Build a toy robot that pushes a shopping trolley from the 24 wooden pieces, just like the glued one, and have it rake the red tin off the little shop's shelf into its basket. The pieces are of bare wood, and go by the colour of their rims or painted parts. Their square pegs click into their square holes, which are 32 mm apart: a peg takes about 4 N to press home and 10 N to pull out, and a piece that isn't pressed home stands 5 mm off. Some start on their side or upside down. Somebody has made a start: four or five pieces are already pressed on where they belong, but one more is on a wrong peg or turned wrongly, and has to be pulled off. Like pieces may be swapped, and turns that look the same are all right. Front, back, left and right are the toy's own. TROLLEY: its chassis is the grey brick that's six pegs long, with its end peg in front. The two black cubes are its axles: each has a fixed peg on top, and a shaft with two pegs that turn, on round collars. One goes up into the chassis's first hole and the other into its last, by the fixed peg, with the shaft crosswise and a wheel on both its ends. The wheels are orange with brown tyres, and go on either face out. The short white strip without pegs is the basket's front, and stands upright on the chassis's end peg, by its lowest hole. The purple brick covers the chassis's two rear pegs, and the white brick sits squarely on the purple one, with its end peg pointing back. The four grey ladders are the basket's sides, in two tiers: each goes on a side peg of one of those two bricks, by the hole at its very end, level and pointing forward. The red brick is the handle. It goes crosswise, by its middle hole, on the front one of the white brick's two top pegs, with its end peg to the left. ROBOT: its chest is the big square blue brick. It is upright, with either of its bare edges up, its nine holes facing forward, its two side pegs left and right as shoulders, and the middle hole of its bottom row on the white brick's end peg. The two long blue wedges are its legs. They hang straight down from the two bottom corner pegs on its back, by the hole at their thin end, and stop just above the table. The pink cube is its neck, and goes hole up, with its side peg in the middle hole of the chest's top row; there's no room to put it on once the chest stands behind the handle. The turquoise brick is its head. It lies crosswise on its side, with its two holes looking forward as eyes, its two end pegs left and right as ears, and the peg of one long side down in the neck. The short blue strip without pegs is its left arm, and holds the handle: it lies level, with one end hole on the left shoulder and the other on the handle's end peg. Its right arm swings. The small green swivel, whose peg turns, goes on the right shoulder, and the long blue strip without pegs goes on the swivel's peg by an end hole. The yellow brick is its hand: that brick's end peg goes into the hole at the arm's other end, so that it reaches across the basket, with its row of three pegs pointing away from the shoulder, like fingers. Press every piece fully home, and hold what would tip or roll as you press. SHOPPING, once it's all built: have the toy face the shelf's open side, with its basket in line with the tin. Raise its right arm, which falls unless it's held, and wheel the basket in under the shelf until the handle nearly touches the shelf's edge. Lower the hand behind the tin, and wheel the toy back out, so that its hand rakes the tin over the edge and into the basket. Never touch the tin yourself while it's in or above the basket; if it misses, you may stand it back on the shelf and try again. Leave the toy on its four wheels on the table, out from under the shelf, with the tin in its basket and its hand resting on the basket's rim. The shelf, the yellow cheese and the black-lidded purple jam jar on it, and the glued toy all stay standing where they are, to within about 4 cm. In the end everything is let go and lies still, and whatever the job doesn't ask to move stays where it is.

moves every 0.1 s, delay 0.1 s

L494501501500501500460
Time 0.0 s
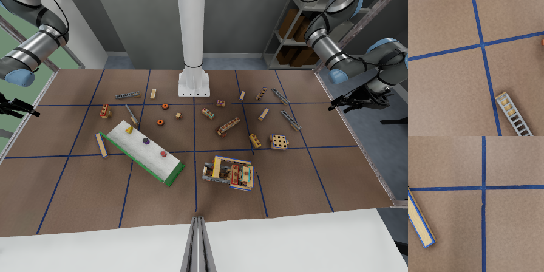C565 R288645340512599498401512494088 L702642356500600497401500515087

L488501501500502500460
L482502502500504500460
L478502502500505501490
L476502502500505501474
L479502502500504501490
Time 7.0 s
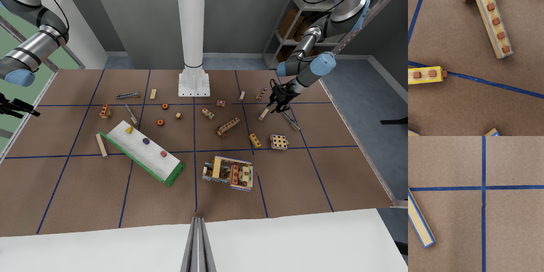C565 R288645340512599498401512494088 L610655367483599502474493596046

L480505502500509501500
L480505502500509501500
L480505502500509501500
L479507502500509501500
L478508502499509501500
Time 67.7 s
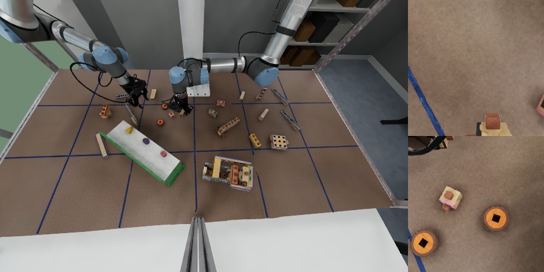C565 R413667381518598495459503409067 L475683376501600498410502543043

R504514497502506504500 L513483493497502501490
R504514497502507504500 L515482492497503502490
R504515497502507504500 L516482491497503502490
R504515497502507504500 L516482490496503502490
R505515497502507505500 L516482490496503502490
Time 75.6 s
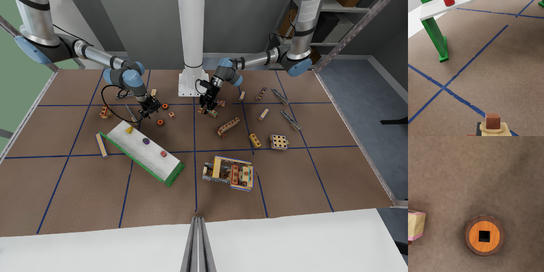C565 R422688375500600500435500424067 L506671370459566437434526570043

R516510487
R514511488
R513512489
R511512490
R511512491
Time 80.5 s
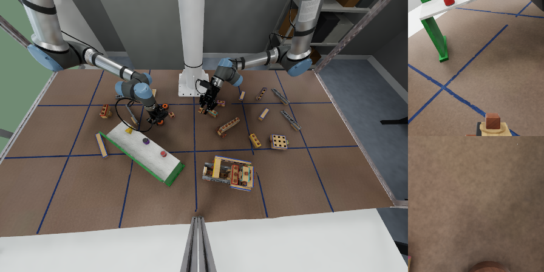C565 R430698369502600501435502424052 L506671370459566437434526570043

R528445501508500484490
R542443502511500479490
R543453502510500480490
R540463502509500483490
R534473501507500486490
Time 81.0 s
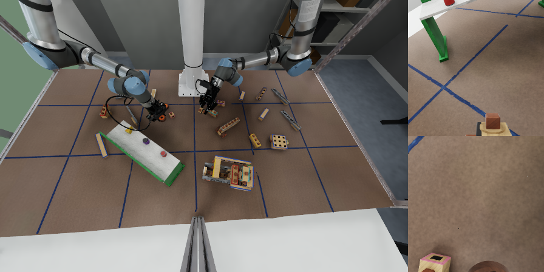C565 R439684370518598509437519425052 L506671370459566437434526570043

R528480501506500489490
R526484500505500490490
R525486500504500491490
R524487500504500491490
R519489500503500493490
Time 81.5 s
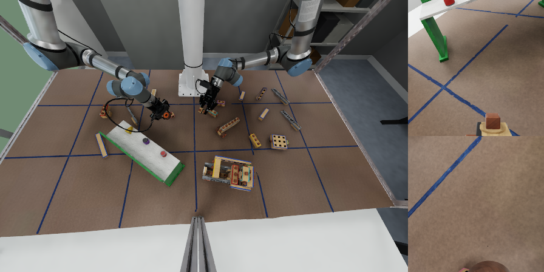C565 R448679371529595515439530426052 L506671370459566437434526570043

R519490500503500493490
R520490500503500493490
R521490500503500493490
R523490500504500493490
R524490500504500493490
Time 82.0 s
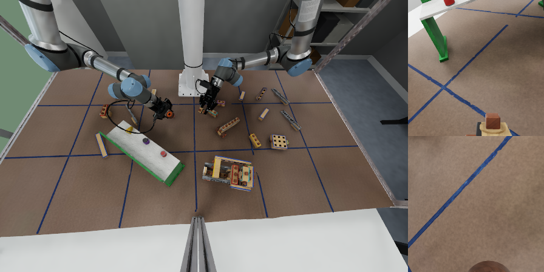C565 R454677371536592518442537427052 L506671370459566437434526570043

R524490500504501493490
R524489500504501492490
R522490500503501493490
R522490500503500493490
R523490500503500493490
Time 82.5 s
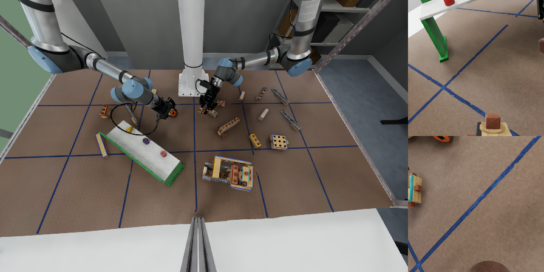C565 R461674371542588522445544429052 L506671370459566437434526570043

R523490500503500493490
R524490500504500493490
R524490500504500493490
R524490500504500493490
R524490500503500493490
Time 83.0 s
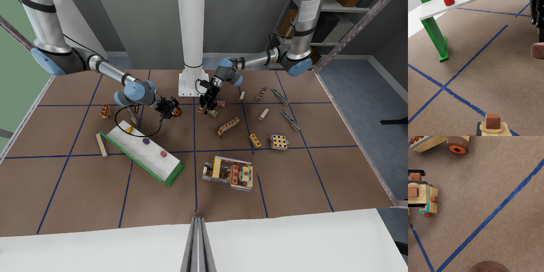C565 R468672372549583526448551431052 L506671370459566437434526570043

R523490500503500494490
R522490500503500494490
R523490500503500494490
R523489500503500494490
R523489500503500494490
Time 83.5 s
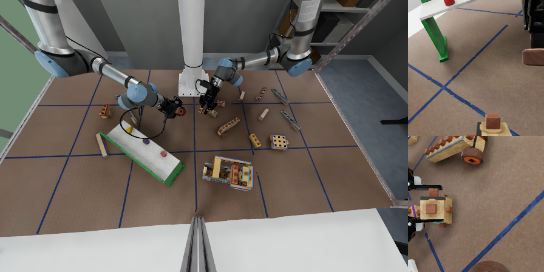C565 R474669372554580528452556433052 L506671370459566437434526570043

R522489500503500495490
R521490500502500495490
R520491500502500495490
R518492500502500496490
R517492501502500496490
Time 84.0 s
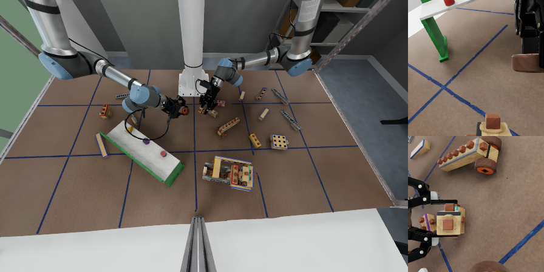C565 R480667372558576530455561435052 L506671370459566437434526570043

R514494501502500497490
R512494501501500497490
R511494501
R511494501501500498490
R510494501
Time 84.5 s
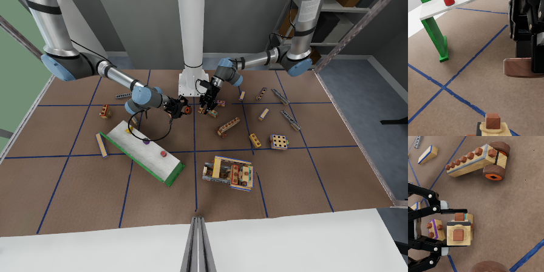C565 R484665372560574531456563436052 L506671370459566437434526570043

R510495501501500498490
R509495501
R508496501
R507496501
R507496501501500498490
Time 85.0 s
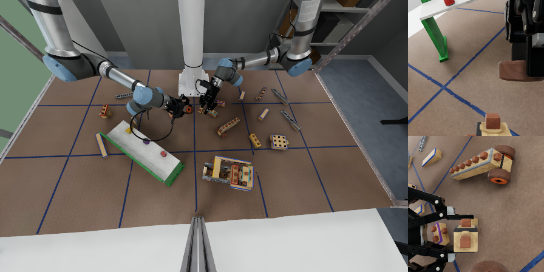C565 R487664372561572531457564436052 L506671370459566437434526570043

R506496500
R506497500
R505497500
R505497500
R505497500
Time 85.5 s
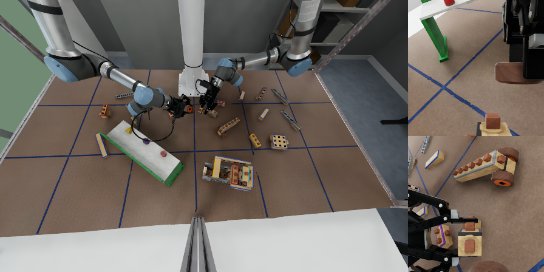C565 R488663373562571532458565437052 L506671370459566437434526570043

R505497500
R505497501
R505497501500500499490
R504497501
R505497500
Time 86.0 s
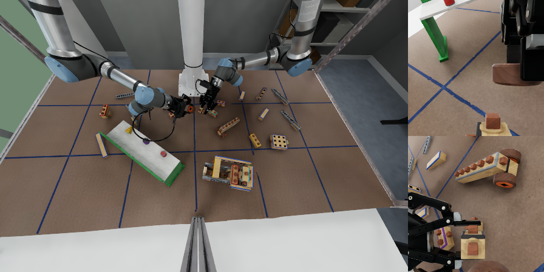C565 R489663373563571532458565437052 L506671370459566437434526570043

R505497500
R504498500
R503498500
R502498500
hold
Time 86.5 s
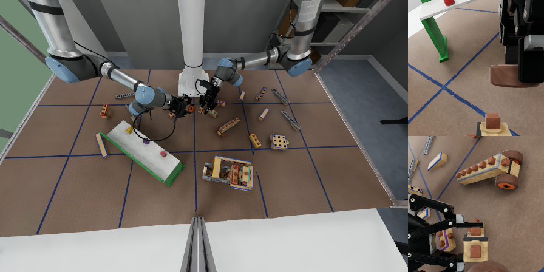C565 R490662373563571532459565437052 L506671370459566437434526570043

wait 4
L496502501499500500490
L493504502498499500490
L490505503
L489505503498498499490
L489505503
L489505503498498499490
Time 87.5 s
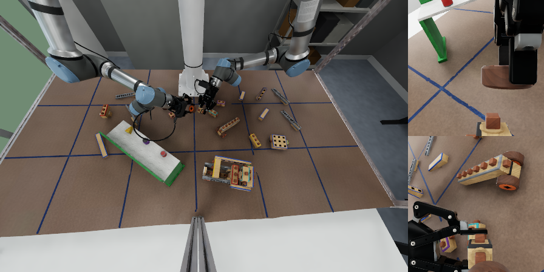C565 R490662373563571532459565437052 L504672371460565435433527569043

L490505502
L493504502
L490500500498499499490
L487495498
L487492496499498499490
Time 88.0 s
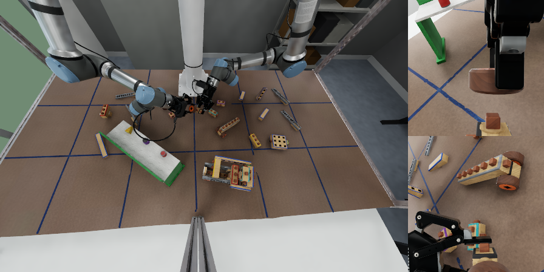C565 R490662373563571532459565437052 L501673372461564434432529568043

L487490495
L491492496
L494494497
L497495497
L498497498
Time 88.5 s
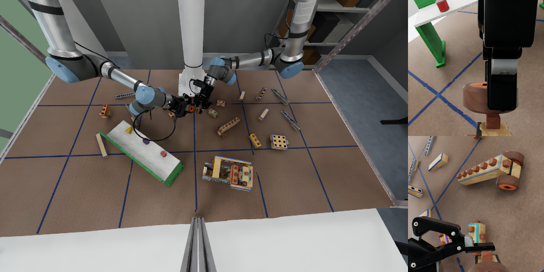C565 R490662373563571532459565437052 L498671371462565433432530567043

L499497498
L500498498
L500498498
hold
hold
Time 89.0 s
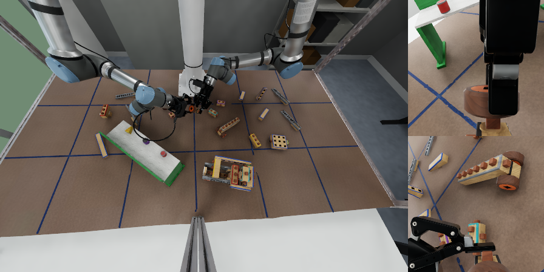C565 R490662373563571532459565437052 L498671371463564433432530567043

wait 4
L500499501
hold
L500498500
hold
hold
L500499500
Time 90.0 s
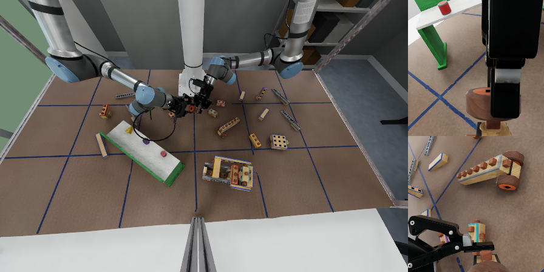C565 R490662373563571532459565437052 L498670370463564433432530567043

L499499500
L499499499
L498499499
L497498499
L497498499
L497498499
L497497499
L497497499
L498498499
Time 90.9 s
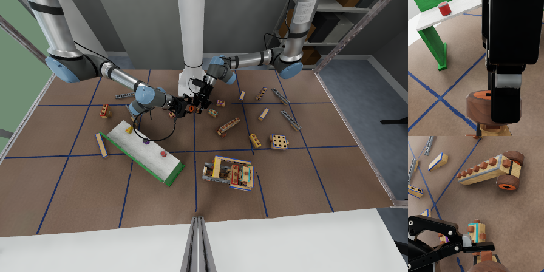C565 R490662373563571532459565437052 L497669370463564433432530567043

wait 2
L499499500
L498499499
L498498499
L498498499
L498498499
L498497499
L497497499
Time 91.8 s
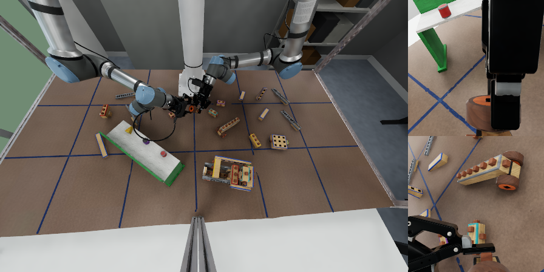C565 R490662373563571532458565437052 L496668369463564433432530567043

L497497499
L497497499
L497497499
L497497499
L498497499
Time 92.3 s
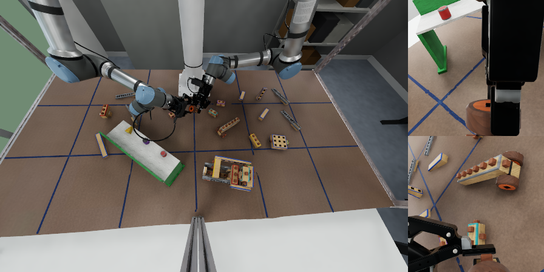C565 R490662373563571532458565437052 L495667369463564433432530567043

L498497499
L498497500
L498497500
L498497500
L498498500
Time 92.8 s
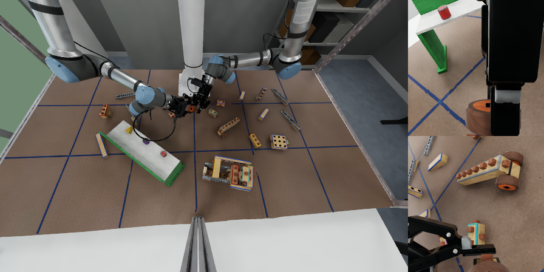C565 R490662373563571532459565437052 L495667369463565433432530567043

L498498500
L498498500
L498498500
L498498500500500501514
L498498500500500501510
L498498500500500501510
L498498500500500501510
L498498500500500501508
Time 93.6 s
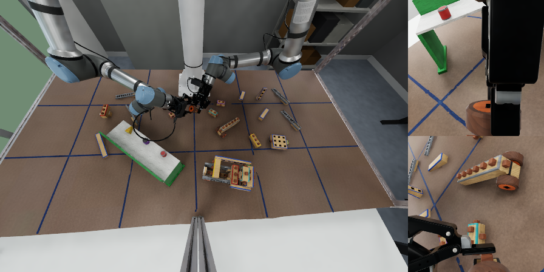C565 R490662373563571532459565437052 L495667369463564433432530567054

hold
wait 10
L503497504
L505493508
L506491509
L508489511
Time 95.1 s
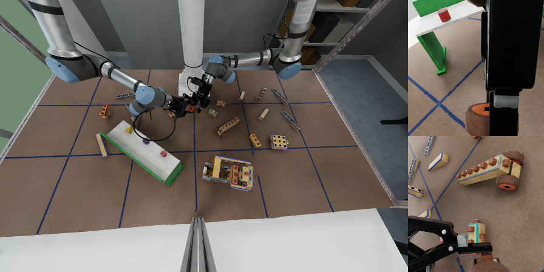C565 R490662373563571532459565437052 L495666370462564434432529567053

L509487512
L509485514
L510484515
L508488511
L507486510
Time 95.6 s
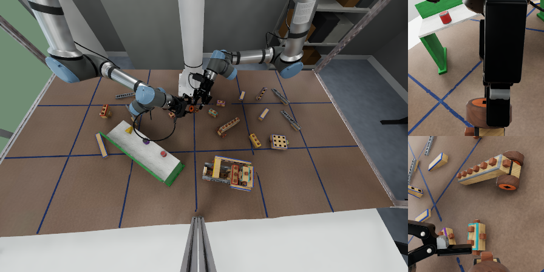C565 R490662373563571532459565437052 L497662374462564434432529567053

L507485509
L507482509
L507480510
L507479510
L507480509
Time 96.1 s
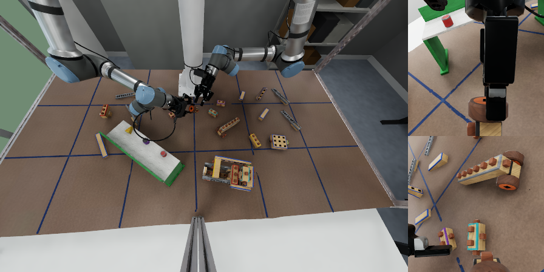C565 R490662373563571532459565437052 L499657378462564434432529567053

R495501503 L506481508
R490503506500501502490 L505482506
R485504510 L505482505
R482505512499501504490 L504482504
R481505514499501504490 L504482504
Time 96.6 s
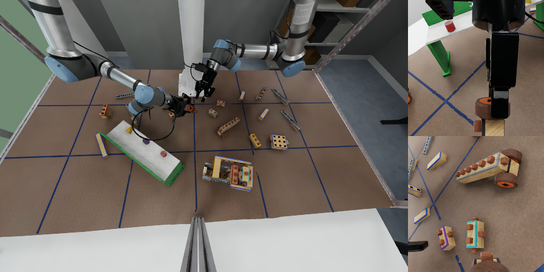C565 R488662374562572531457565437052 L500652380462564434432529567053

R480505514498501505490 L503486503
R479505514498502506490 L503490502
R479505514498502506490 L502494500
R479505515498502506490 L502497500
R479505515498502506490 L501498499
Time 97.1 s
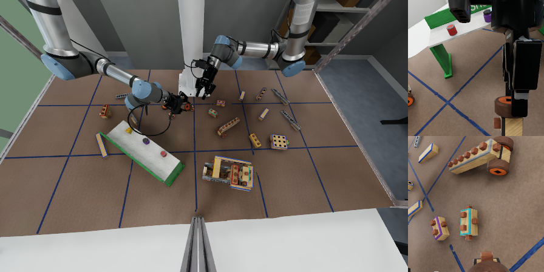C565 R481664378558576529452561437052 L501648381462564434432529567053

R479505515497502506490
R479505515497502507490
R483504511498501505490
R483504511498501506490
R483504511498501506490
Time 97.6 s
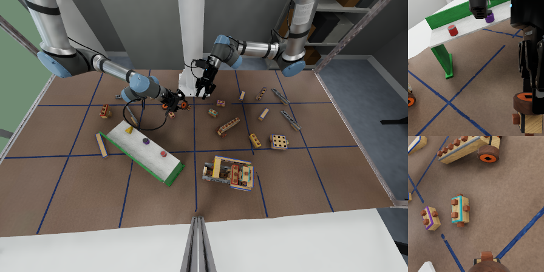C565 R476665382554580526448556436052 L501648381462564433432529567053

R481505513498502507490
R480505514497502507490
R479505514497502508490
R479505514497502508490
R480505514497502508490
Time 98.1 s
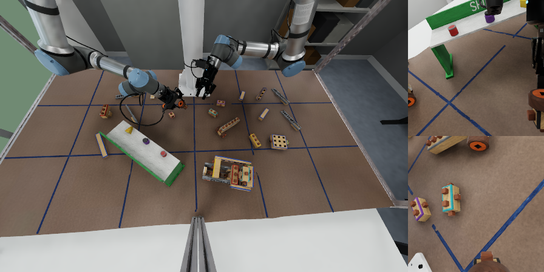C565 R471666385549584523442551436052 L501648381462564433431529567053

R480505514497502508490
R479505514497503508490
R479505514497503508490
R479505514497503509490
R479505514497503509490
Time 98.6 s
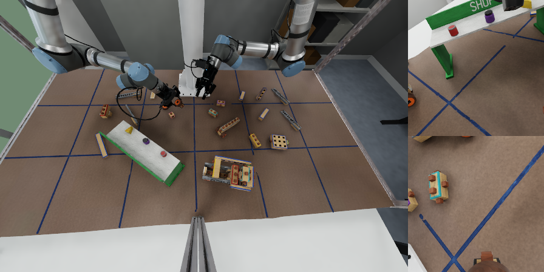C565 R465668389542589519437543436052 L501648381462564433431529567053

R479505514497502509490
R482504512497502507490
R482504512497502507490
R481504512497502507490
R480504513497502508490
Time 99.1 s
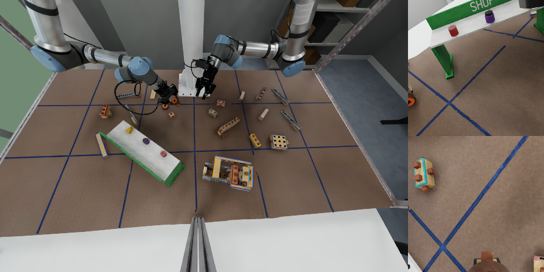C565 R459669393535593515432536436052 L501648381462564433431529567053

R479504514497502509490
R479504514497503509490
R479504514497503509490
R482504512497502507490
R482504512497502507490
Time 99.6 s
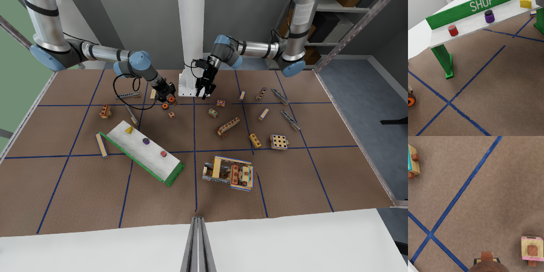C565 R453670397527596511427528437052 L501648381462564433431529567053

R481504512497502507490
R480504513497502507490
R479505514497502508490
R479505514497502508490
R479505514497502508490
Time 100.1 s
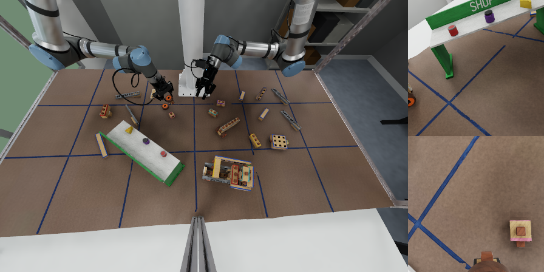C565 R447672401520598508424520438052 L501648381462564433431529567053

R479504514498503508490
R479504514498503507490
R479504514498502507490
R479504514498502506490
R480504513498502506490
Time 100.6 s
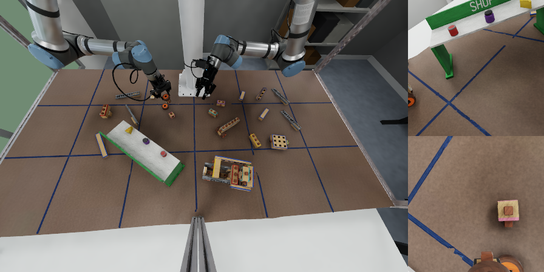C565 R441673405512599505421513440052 L501648381462564433431529567053

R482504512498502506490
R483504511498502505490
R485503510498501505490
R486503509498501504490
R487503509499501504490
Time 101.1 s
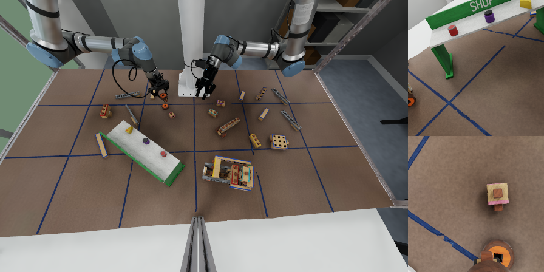C565 R436674408507600502420507441052 L501648381462564433431529567053

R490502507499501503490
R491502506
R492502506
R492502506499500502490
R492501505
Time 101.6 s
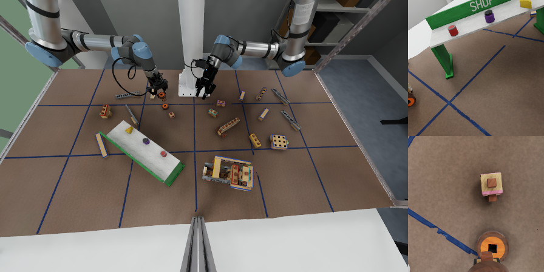C565 R433675410504600502419504442052 L501648381462564433431529567053

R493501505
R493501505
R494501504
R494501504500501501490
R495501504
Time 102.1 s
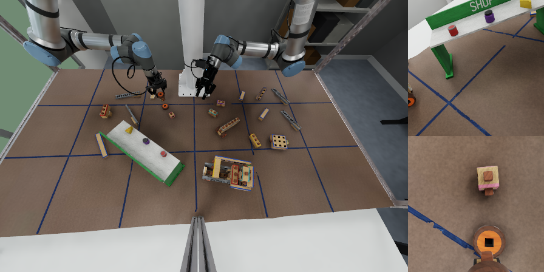C565 R431675411503600501419503442052 L501648381462564433431529567053

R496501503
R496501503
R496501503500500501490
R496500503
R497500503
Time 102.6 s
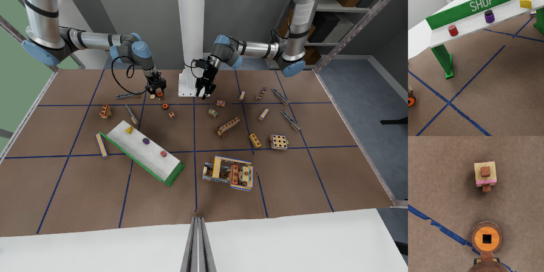C565 R430676412502600501418502442052 L501648381462564433431529567053

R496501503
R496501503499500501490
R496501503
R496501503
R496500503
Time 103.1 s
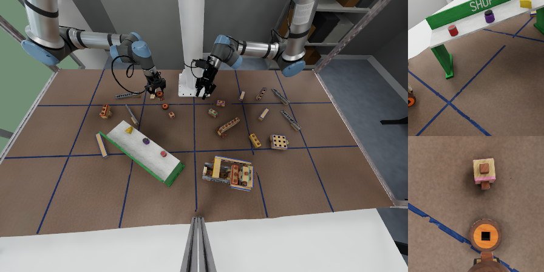C565 R429676412501600500418501442052 L501648381462564433431529567053

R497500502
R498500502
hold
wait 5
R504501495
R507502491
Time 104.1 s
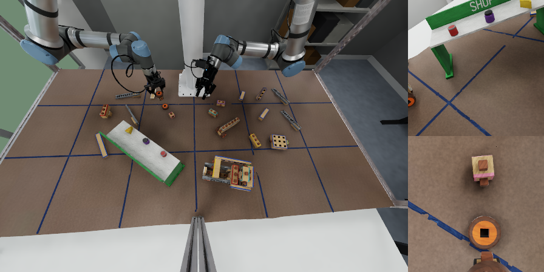C565 R428676413501600500419501442052 L501648381462564433431529567053

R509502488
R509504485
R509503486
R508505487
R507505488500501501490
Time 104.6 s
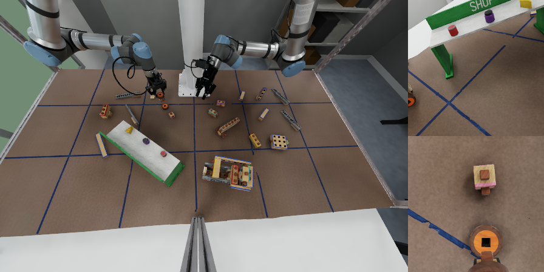C565 R431676410501600500419501442052 L501648381462564433431529567053

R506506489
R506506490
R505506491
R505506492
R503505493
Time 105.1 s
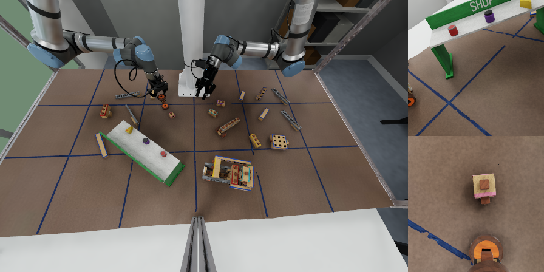C565 R433678407501600500418501443052 L501648381462564433431529567053

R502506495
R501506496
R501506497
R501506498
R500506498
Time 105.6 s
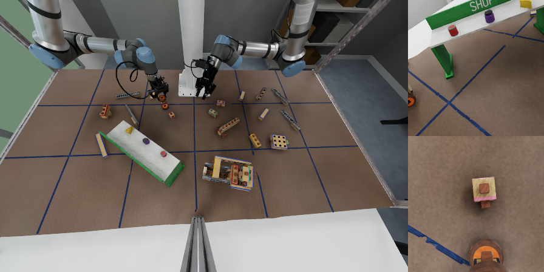C565 R434679406501600500418501443052 L501648381462564433431529567053

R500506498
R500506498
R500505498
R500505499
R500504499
